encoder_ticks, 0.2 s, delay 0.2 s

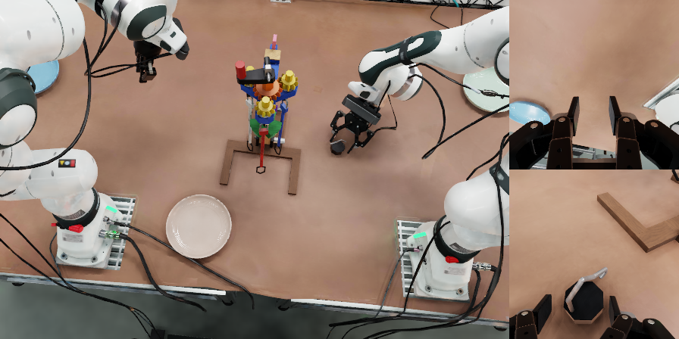R joints -5 30 29 -132 29 130 -148, 309 -237 21, -58 40 -71, 56 83 1, 67. L joints 11 -12 -37 -137 9 112 36, 381 395 238, -11 36 -92, -92 -40 -5, 36. Camera -283 21 1153, 39 2 -92, 8 -100 1
1992,2392,2379,548,2381,3527,367,67,2170,1914,1630,492,2150,3319,2458,36

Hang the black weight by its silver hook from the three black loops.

1983,2411,2387,559,2375,3527,370,67,2170,1913,1631,489,2151,3321,2459,36
